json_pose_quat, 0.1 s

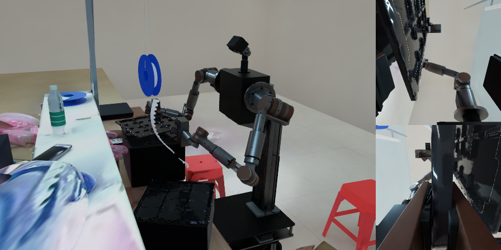R 382 -373 1065, 2 100 0, -1 0 -100, 7. L 393 43 1122, -3 -100 0, 0 0 100, 67. Camera 950 1734 1774, -32 -88 -34, -94 35 0
{"right": {"position": [0.382, -0.373, 1.065], "rotation": [0.708, -0.706, 0.008, -0.004], "gripper": 0.007}, "left": {"position": [0.393, 0.043, 1.122], "rotation": [0.707, 0.707, -0.009, -0.011], "gripper": 0.067}}

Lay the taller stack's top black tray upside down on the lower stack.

{"right": {"position": [0.382, -0.373, 1.077], "rotation": [0.709, -0.705, 0.005, -0.008], "gripper": 0.000}, "left": {"position": [0.392, 0.042, 1.122], "rotation": [0.707, 0.705, 0.030, -0.051], "gripper": 0.065}}
